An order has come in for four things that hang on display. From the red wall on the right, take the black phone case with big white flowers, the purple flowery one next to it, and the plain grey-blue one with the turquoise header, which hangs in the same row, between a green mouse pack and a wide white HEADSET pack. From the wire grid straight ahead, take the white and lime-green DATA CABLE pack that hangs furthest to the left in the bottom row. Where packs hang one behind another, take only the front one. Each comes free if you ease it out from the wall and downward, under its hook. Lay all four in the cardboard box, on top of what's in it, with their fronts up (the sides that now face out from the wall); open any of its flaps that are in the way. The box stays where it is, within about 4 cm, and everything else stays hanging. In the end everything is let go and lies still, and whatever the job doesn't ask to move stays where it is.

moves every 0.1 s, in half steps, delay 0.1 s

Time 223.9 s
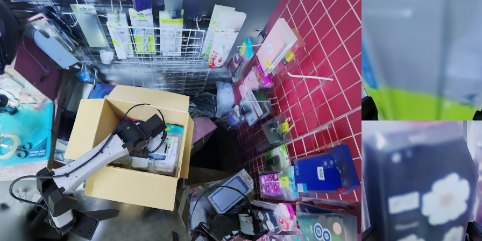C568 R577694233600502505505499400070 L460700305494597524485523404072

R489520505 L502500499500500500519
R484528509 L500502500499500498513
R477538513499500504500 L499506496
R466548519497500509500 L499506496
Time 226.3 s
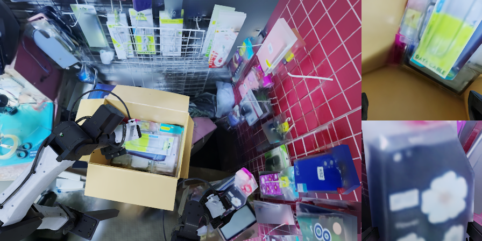C568 R545692250586530541548475416070 L443669303514591538532532411090

R457436538463460495500 L430420484518456457500
R455444537461460495500 L432424483516456457500
R452450535459460496500 L433432485514456458500
R452452534458460494500 L433438485515456460500
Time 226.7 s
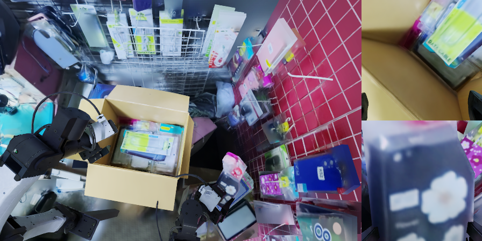C568 R537680259574537557568463436070 L429659299521585549559529425090

R449454532460458493500 L432442483515456460500
R447456531460458491500 L432442481517456459500
R444458528462458491500 L431442479517456459500
R444456528464458490500 L433444479517456459500
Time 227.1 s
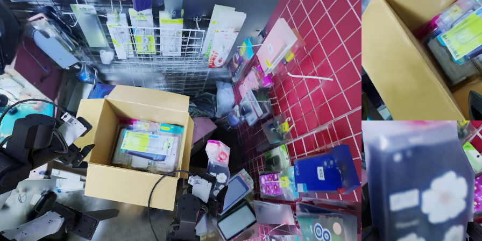C568 R529672265561544566578454459070 L417654296522580556577521440090

R442458524464458490500 L434444476517458459500
R442460524464458490500 L434446474517458461500
R441462524464456490500 L436446474517462466500
R442466522464456492500 L441448470516466470500
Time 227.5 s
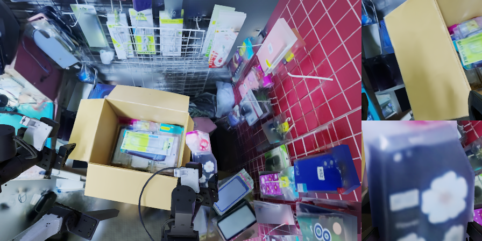C568 R518663271543555572584447490070 L403647291519572566593508465090

R442468522464456492500 L448442474514474479500
R439472521465456490500 L456430478514480485500
R437476519465456490500 L472426483516490491500
R437480519465456490500 L483438486513496494500
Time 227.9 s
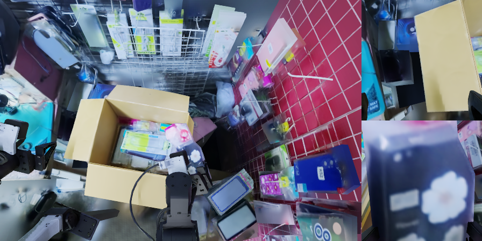C568 R507656277526564572582445519070 L394639288514567573598500481090

R437484521465456490500 L496464487508502498500
R436490522465454490500 L500480494504504501500
R430504524468452491500 L503486495505504503500
R427512527468452491500 L501482496509504503500
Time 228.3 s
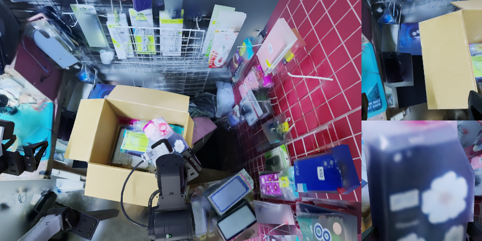C568 R496651283511573567572448545070 L393637287515568572598498481090

R448518514475466493500 L501478496511504503500
R448526516477470494500 L501476496511504503500
R445534517477468494500 L500480500511502501500
R448528522482472495500 L500484500509500501500
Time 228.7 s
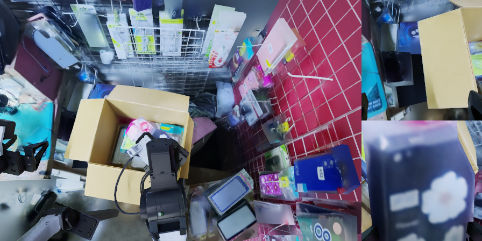C568 R486654287499580560561453564070 L393636287516567573598499480090

R446540527479470494500 L498492501
R446552523477468492500 L499492502
R453544518479472492500 L499494502
R457556517476468491500
